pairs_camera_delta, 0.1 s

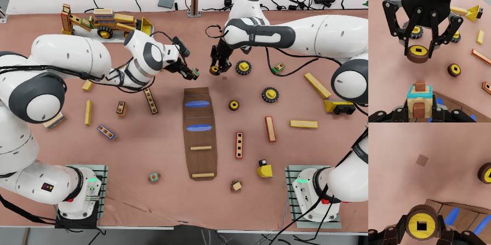R 152 -258 1074, -23 55 80, 40 81 -44, 51. L 44 -220 1032, 70 25 67, 37 68 -63, 32. Camera 1057, -3 -31 -95

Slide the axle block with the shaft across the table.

R: position x=+41 y=+22 z=+27 rotation rx=+10.8 ry=+6.9 rz=-7.2 grip=-40 | L: position x=+0 y=-1 z=+1 rotation rx=+0.0 ry=+0.0 rz=-0.1 grip=-32
